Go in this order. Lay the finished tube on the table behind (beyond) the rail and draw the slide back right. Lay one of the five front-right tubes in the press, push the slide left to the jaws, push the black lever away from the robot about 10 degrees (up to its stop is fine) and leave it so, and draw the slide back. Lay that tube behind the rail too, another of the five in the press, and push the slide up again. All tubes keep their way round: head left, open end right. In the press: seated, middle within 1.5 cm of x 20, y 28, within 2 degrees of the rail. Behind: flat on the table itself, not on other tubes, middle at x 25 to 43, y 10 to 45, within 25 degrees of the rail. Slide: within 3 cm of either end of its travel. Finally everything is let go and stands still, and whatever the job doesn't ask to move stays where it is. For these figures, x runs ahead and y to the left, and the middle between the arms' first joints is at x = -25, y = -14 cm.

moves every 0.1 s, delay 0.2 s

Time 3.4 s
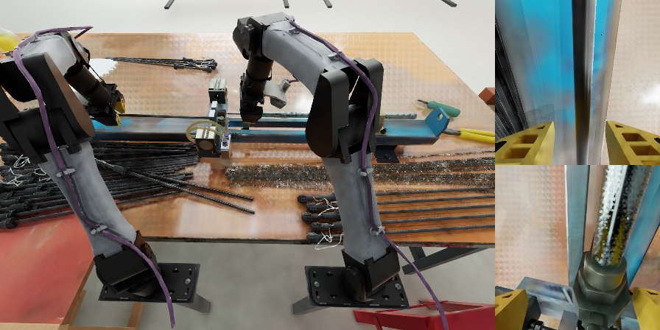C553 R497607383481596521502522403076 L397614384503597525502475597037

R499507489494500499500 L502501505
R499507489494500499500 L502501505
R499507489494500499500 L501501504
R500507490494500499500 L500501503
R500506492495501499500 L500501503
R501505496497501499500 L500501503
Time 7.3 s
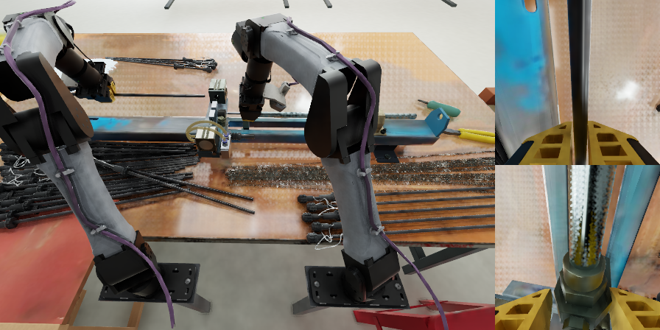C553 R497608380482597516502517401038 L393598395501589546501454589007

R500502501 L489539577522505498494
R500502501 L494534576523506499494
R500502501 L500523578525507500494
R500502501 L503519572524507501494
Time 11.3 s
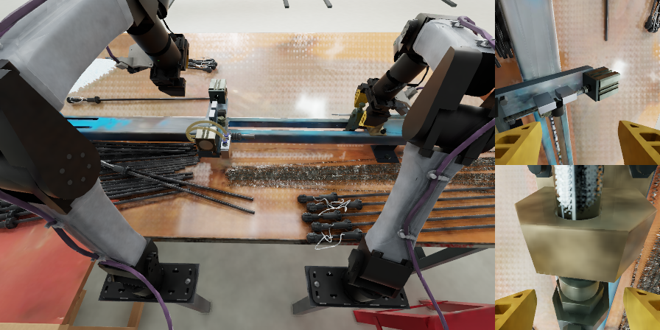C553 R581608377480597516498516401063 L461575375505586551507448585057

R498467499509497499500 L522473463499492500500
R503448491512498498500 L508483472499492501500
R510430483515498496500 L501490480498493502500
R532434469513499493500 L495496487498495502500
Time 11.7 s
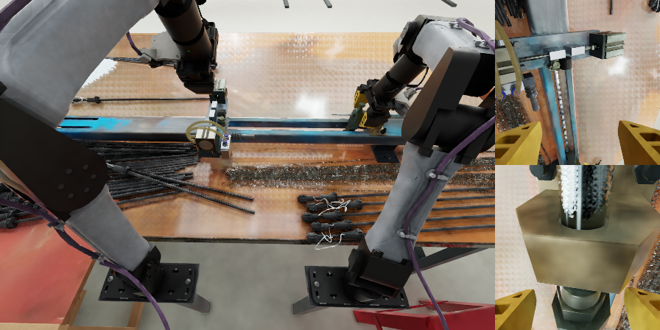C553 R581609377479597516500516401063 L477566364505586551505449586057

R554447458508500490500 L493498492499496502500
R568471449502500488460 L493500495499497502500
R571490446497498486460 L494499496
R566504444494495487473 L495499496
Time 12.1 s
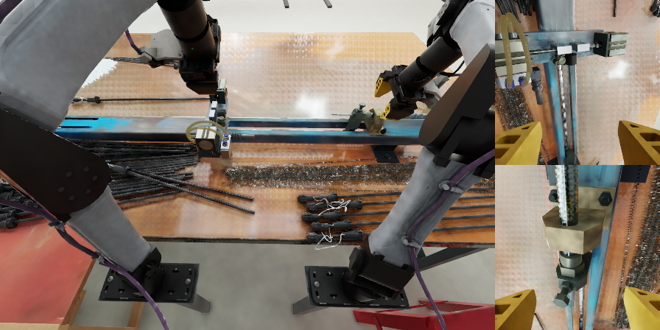C553 R591595370484596525498525403054 L478564361502586550502450586057

R562511442491493489493 L496498496
R560518443490491490500 L496498496
R559524445489491490500 L496498497
R557534446487490492500 L496498497
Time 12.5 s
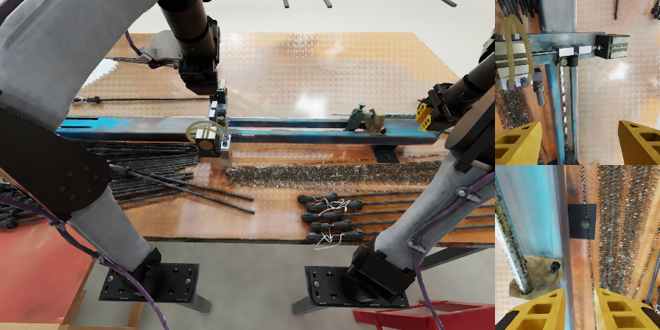C553 R613599354490598519498518402018 L478565361501587550501450587057

R558539450486491492500 L496498497
R553543461488491492500 L496498497
R546543469490492492500 L496498497
R536541480494492493500 L496498497
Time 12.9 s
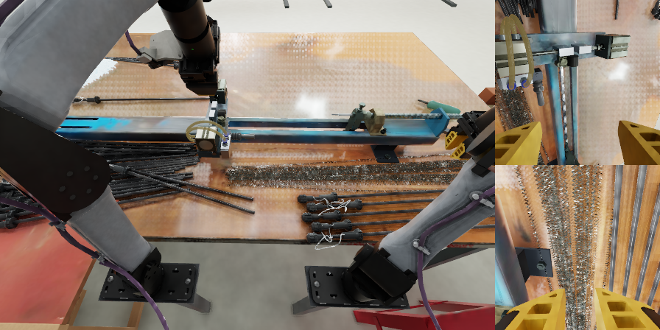C553 R629609338493600507501507400018 L478565361501587550501450587057

R531540487497494493500 L496498497
R525535492498495493500 L497498497
R522530494499497494500 L497498497
R519518496499497494500 L498498497
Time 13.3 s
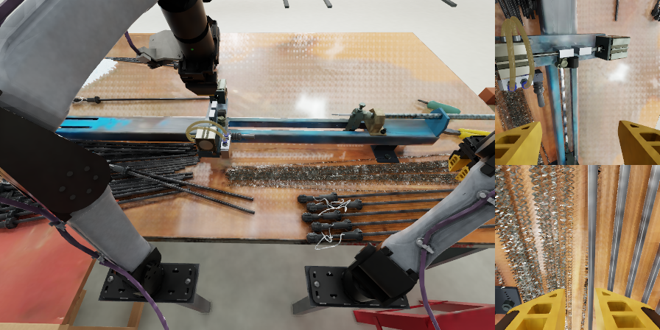C553 R636622332494600500506501400018 L477565360500587549502451587057

R517509496500498494500 L498498498
R514504495499498494500 L498498498
R511503494499498495500 L499498498
R510502493498498496500 L499498498
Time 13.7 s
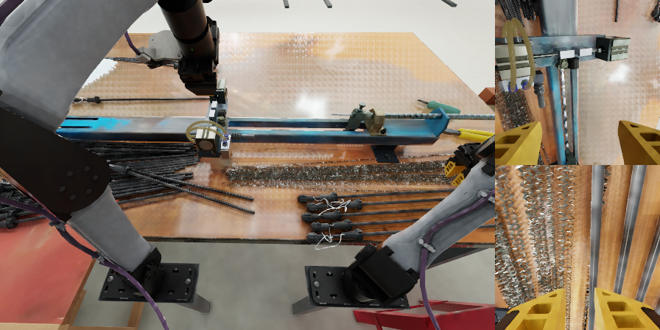C553 R639628333495600501507501400018 L477565360500587549502451587057

R510501492498498496500 L499498498
R510500493498498496500 L499498498
R510501493498499496500 L499498498
R510501493498499496500 L499498498
R510501493498499496500 L499498498
R510501493498499496500 L499498498
R510501493498499496500 L499498498
R510500493498499496500 L499498498
R508500494498499497500 L499499498
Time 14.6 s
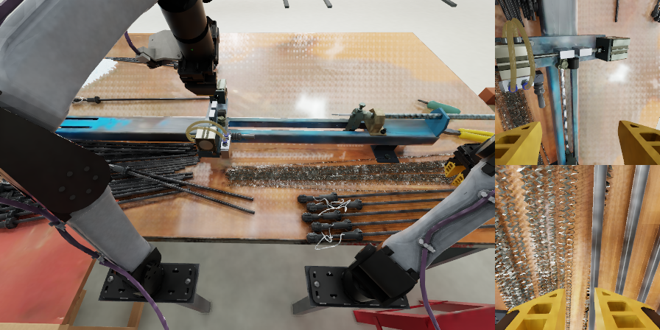C553 R639628333496600501507501400018 L477565360500587550502451587057

R506500495
R504500497
R503500498 L500502500
R503500498 L500502500
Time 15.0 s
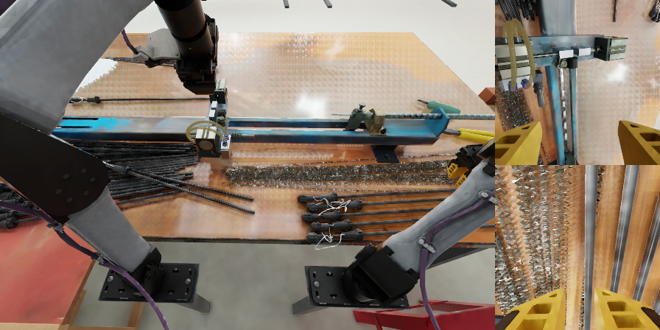C553 R640628332498600500508500400018 L477564360500586550501450586057

R503500498 L500502500
R503500498
R503500498 L500502500
R503500498
R503500499
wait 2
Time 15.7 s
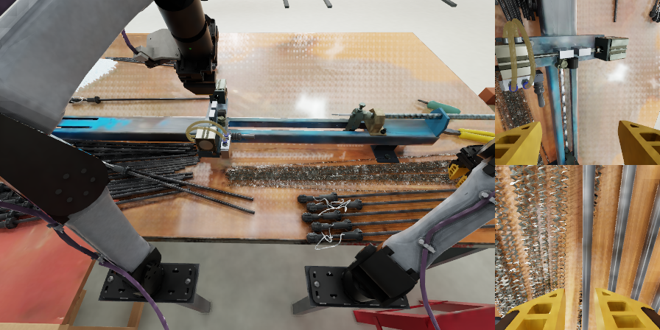C553 R641628331498600499508499400018 L477564360500587550501450587057

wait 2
R500503500
R500506499
R500507498
R498510497
R499510496
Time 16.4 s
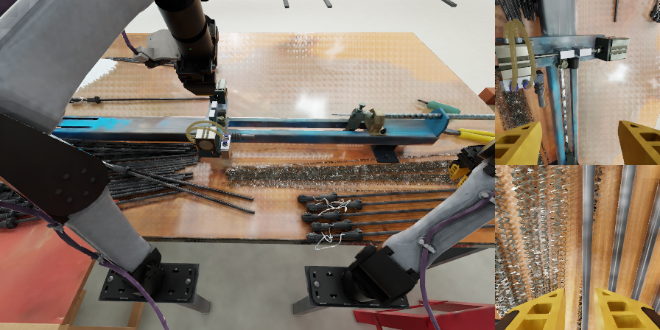C553 R642629331499600500508500400018 L477564360500587550501450587057

R498510496
R499510496
R498511497
R498510497
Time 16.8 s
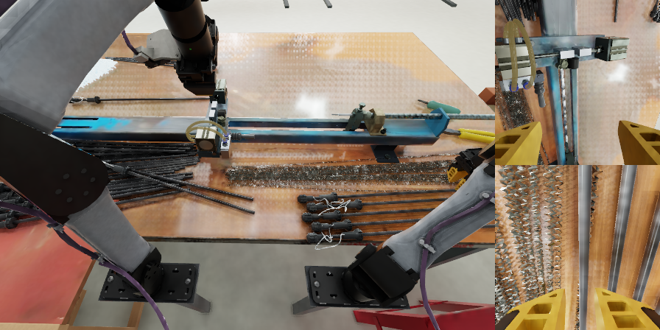C553 R642631330499600499508500400018 L477564360500587550501450587057

R498510498
R499511498
R499510498
R498512498
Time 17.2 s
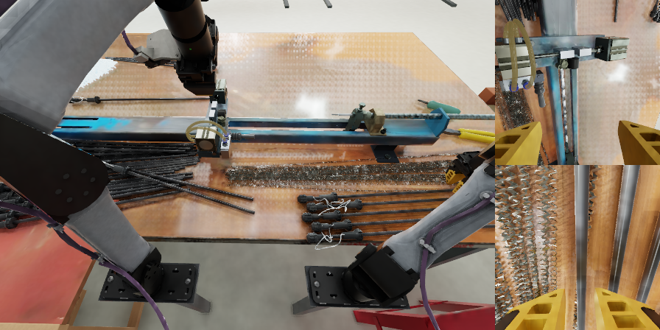C553 R642633330499600500508500400018 L477564360500587550501450587057

R498512498
R498511498
R498511498
R498511499
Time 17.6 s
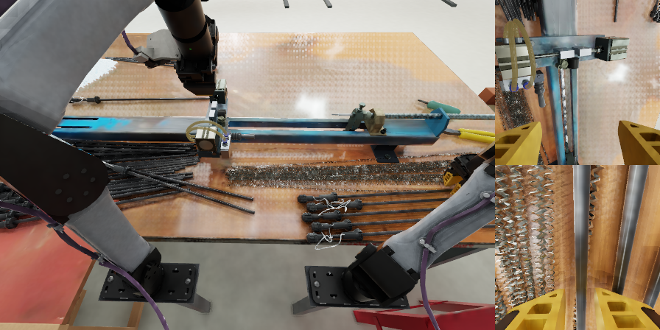C553 R642636330499600500508500400018 L477564360500587550501450587057

R498510499
R497511499
R500500500500500500500
R500500500
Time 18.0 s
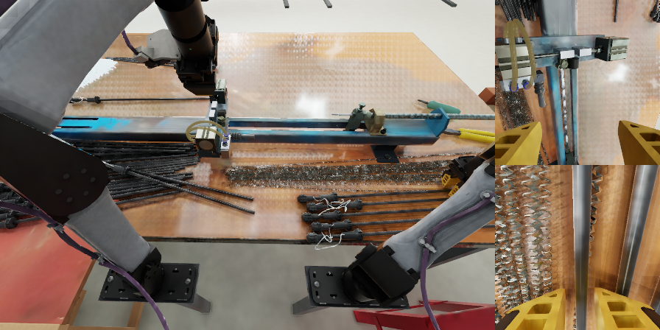C553 R642637330500600500508500400018 L477564360500587550501450587057

R500499500
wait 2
R501498501500500499482
R501498501500500499482
R501498501500500500493
R500498501500500500493
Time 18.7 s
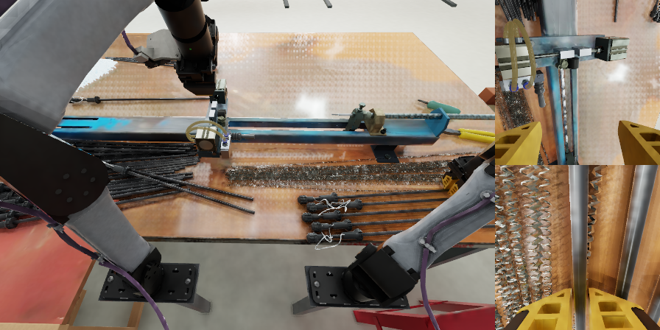C553 R642637330500600500508500400008 L477564360500587550501450587057

R500498501500500500493
R500483501
R499467501
R494443504
R486424505
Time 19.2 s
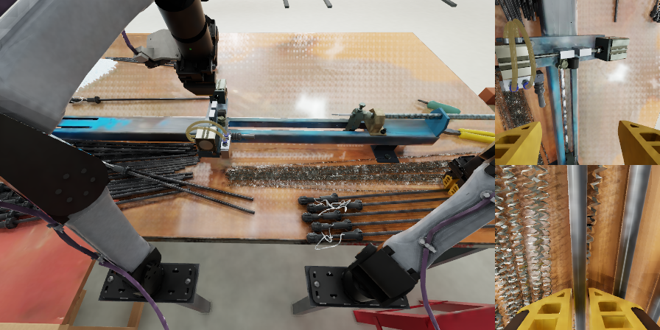C553 R643636330500600500508500400008 L477564360500587550501450587057

R470416516504502502493
R456414526508503503493
R442417536512505504493
R437419543514506505493
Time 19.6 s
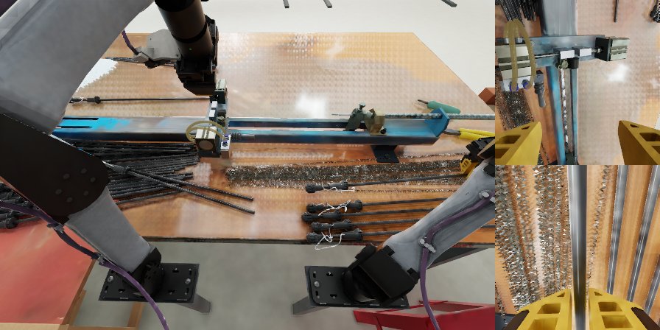C553 R644620334504600502509501400008 L477564360500587550501450587057

R435423545516508506493
R434426544517509507493
R427432539517509508493
R421436535517509508493
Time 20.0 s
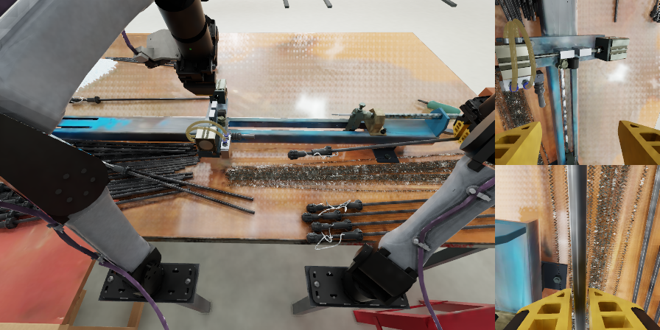C553 R631601349505599513508512401008 L477564360500587550501450587057

R412445528513508507493
R408451523510507506493
R405461516508507505493
R407471508505507505493
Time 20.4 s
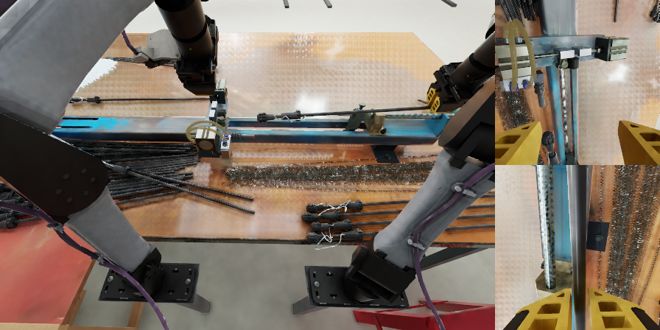C553 R610588363504597523505523403008 L477564360500587550501450587057

R410479503504508504493
R415483503503508503493
R417486502503509502493
R418486502504509502493
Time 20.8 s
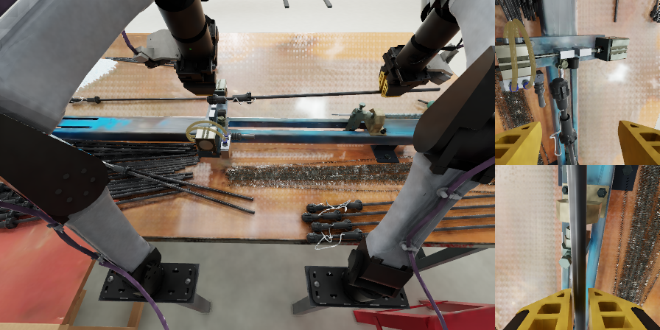C553 R580583369500597525506525403008 L477564360500587550501450587057

R419489499504509502493 L503512508
R420492499505509502493 L506524515
R423495499505509502493 L510537525
R424499500505509502493 L514539535504500498500
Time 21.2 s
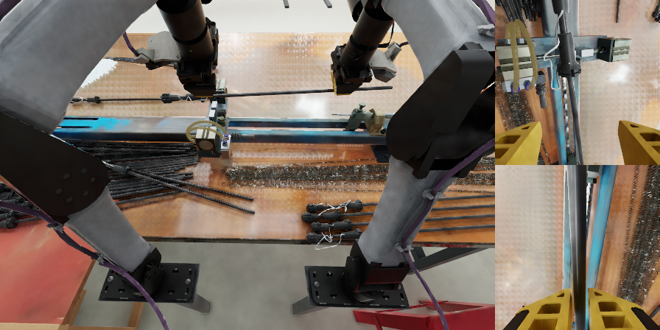C553 R551583371500597524506524403008 L477567360499588548502452588057

R435501503504509502493 L514534538506501497500
R443502506504509503493 L513529538506501497500
R461499506504509503493 L509521533507501497500
R473496503504508503493 L507517529506501497500
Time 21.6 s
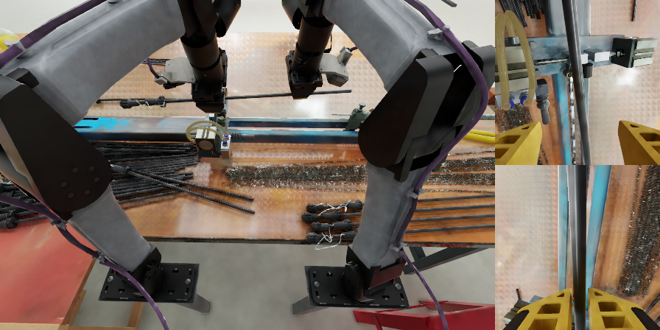C553 R527585370501597525506525403008 L479581365497589545503455589057

R485492501504507502493 L505509522505502497500
R491491500503505502493 L504504518504502498500
R494491500503504502493 L503501513504502499500
R495493499502503502493 L503501511503502499500
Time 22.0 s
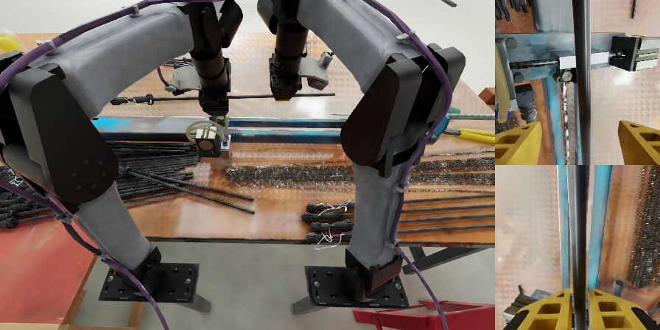C553 R519586371502596526502526404008 L480586370499588547501453588057

R494493499502502502493 L503501509502502499500
R494493499502502502493 L502501509
R494493499502502502493 L502501509
R494493499502502502493 L502501509
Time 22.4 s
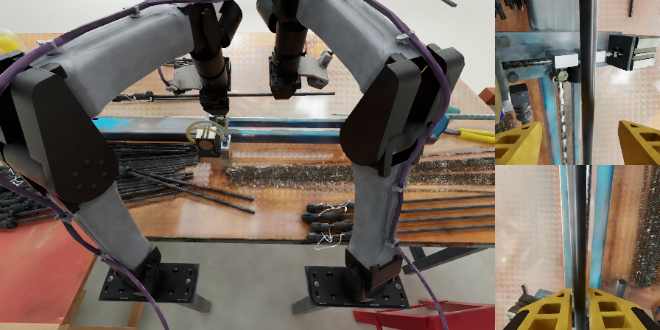C553 R519586371502596527500527404008 L480586371499588548501452588057

R494494498502502502493 L502501509
R494494498502502502493 L502501509
R494494498501502502493 L502501509
R494494497 L501500508
R494494498501502502493 L501499505
R494494497 L501498503
R495494497 L501498502
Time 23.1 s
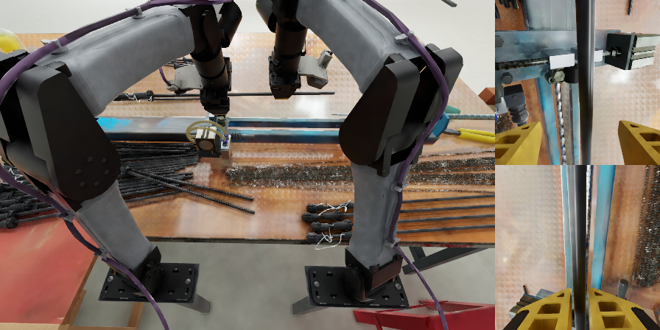C553 R519586372502596528500528404008 L481587372500587549501451587057

R495493497 L501498501
R494494497 L501498501
R494494497 L501498501
R495494496 L501498501
R495494496 L501498501
R495494496 L501498501
R495494496 L501498501
R495494496 L501498501
R495494496 L501498501
R496495497 L501498501
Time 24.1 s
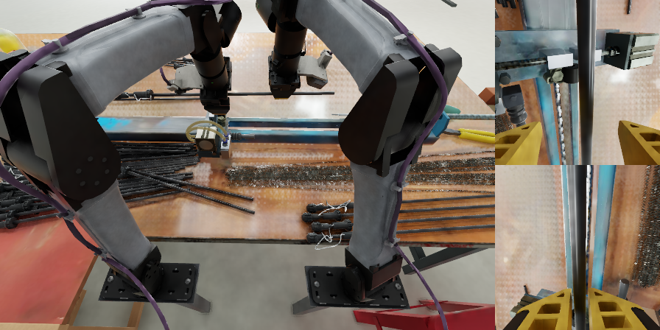C553 R519586372502596528499528404008 L481587373501587549502451587057

R498495497 L501498501
R498495497 L501498501
R499496497 L501498501
R499497497
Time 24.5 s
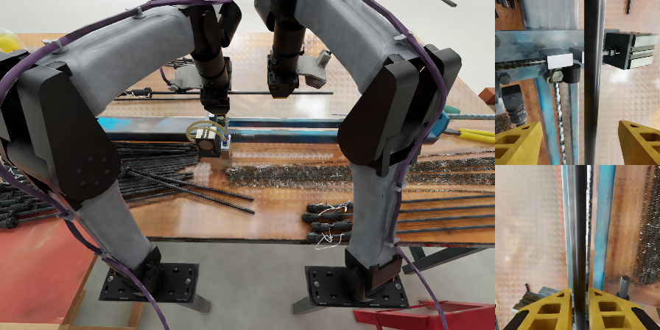C553 R518585372502596528498528404008 L481587373501587549502451587057

R499497496
R499498496 L500498501
R499497496 L500498501501500500460
R499498496 L500498501501500500460
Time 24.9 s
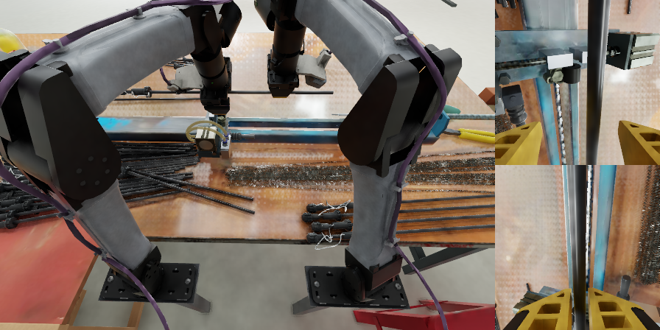C553 R518585372501596529498529404008 L481587373501587549502451587057

R499497496 L500498500501500500462
R498497497 L500499499500500500482
R498497499 L499500497499500501494
R498497500 L499500497499500501494
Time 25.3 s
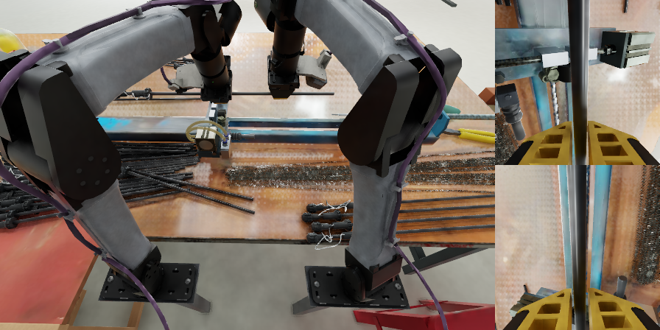C553 R518585371502596527498527404008 L481587373501586551501449586008

R498496500 L499500497499500501494
R498496500502499501540 L498500498
R498497500502499501540 L498500498
R498497500502500501540 L498500497
R498497499501500501518 L499500497
R498497499501499501511 L498500497
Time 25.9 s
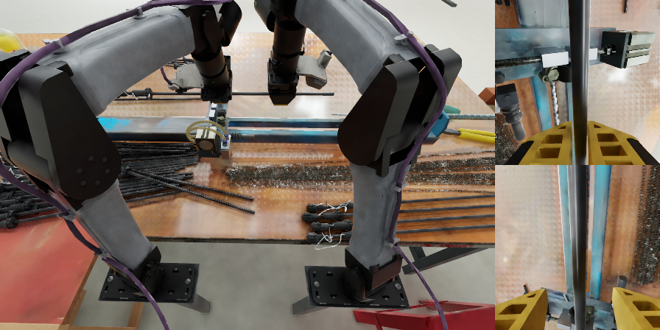C553 R518585371502596527498527404049 L481587374501586550501450586007

R498497499 L498500497
R498497499 L498500497
R498497499 L498500497
R498497499 L498500497
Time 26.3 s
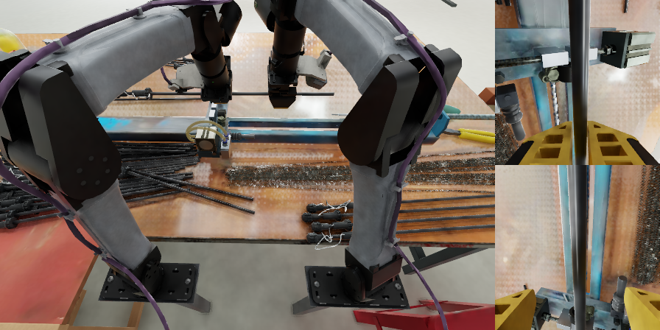C553 R518585371502596527498527404063 L481587374501586550501450586007

R511492499 L484500499
R523486499 L471500501
R545483499 L448500504
R563479499502498503500 L432499504
R572485497502496506500 L425495504
R571492496503492509500 L427488506503504499494
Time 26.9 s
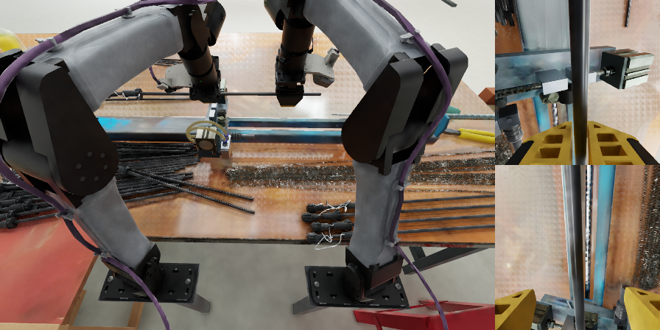C553 R526585373503596527496527404063 L471589376499588547500453588007

R565503500504489511500 L430487507504507499494
R560509506506487512500 L432489509504508499494
R557511510507486512500 L433489511504508499494
R556509511508485512500 L433491514503508499494
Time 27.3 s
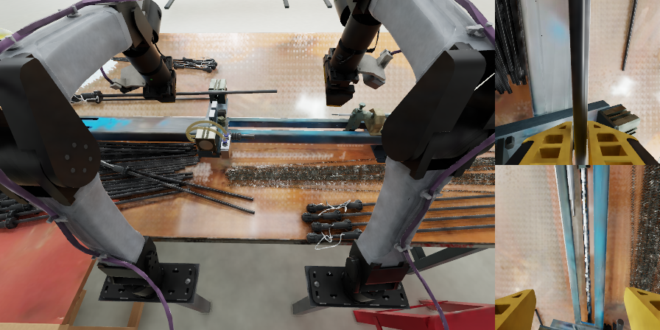C553 R553586372498597524492524403063 L443589378498589545496455589007

R547510511508486511500 L434499514501508500494
R538519511506486511500 L435505512499508499494
R521527513501488508500 L443507509498508499494
R511531512498490506500 L450504508499508498494
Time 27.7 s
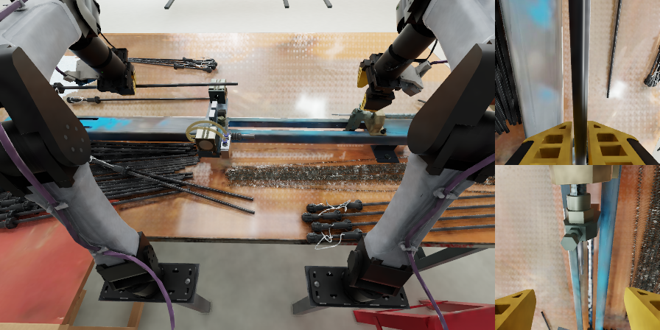C553 R575590373489596527494526404063 L417587383498587548497452587007

R501531512496492504500 L463506504497507498494
R498529511496494502500 L473509501495506498494
R498524510497496501500 L482512499493505498494
R498520509498497501500 L486514497492504498494
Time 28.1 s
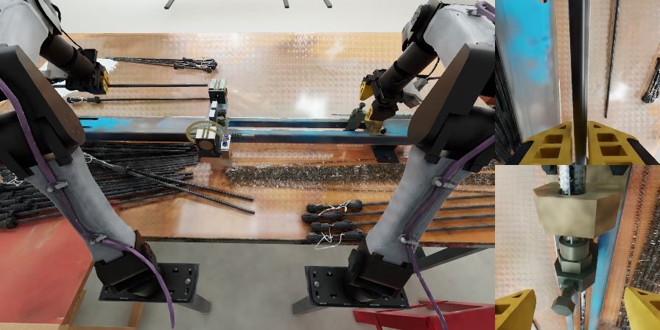C553 R581601375483597519499519402063 L397588386499588547499453588007

R497512508500497501500 L493511496494503497494
R497506506 L498508494496502497494
R497502505502497500500 L502504494498501497494
R497501504 L503502497
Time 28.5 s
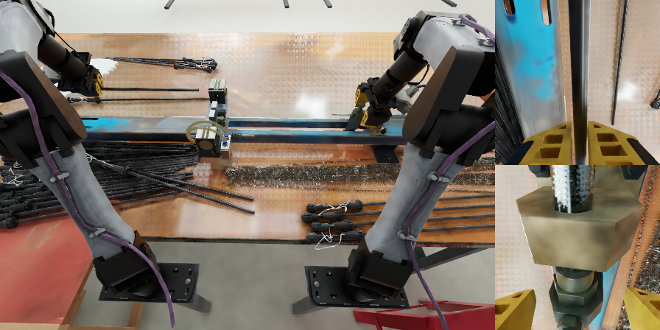C553 R581607376482597516499516401063 L392591387500591542502458591007

R497501504 L502501498
R498501503 L502501498
R498501503 L502501498
R498501503 L502501498
R498501503 L502501498
R498501503 L502501498
R498501503 L501501498
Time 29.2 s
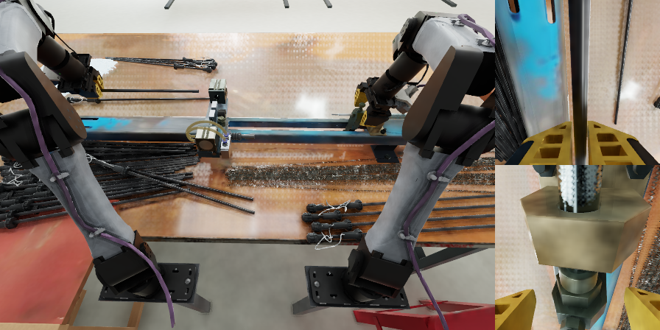C553 R581607377482597516500516401063 L392592386501591541502459591007

R498501502 L501501498
R498501501 L501501498
R499502501 L501501498
L501501498
